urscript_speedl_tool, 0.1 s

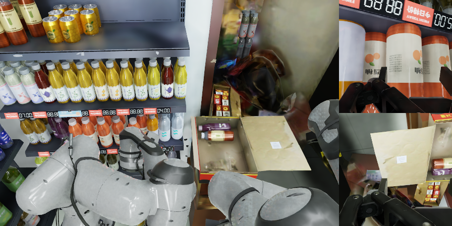R 538 620 521, 6 88 47, -99 0 12, 89. L -180 932 802, -39 51 77, -89 1 -45, 79. Camera 1022, 0 68 74, 100 0 0

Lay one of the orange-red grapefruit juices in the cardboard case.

speedl(in_tool([0.000, 0.000, 0.000, 0.00, 0.00, 0.00]), a=5) # right
rq_move(0) # right
speedl(in_tool([-0.052, 0.000, 0.089, 0.00, 0.00, 0.00]), a=5) # left
rq_move(27) # left
